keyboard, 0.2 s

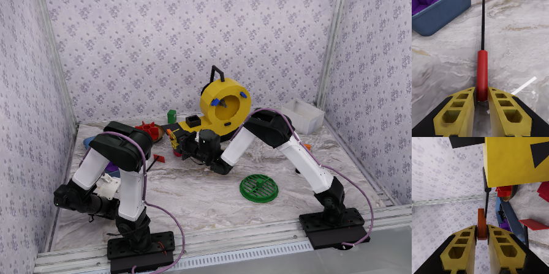R -127 813 1133, -74 -3 67, -9 99 -5, 14. L -303 921 866, 26 75 60, 93 -3 -37, 18. Camera 941, 0 58 81, 100 0 0

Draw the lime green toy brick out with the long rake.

R> x14 L> a2 r29 w6 k1 e1 j1 x18
